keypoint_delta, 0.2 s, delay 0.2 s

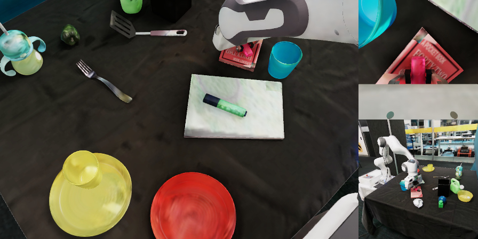R 181 664 568, 0 100 0, -93 0 -36, 23. Camera 696, -1 89 45, 100 1 0

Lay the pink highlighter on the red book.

R501498498480500492522500508
